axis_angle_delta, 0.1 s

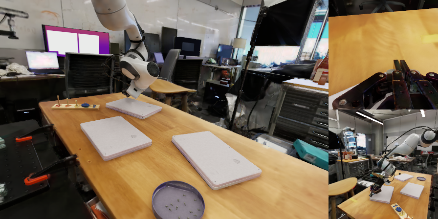R 670 325 41, 14 81 -57, 99 -17 0, 2. Camera 107 -541 333, 67 66 -34, 72 -69 8

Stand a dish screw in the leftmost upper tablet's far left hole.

position: -0.1 0.1 0.2; rotation: 0.97 0.04 0.25 2.1; gripper: 0.0
